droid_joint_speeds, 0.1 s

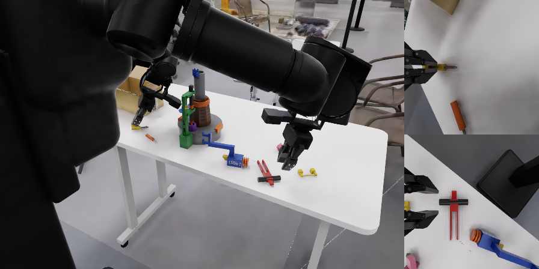R joints -55 -50 76 -56 12 -38 67, 417 -339 67, -17 19 -97, 75 66 0, 33. L joints 99 173 40 -49 87 73 -25, 389 273 37, -35 36 -86, -72 -69 0, 6. Camera -345 -555 631, 70 48 -52, 56 -83 -1

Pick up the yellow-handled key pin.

[0.00, 0.00, 0.00, 0.00, 0.00, 0.00, 0.00, 0.69, -0.03, -0.02, 0.02, -0.03, 0.04, 0.03, 0.07, 1.00]
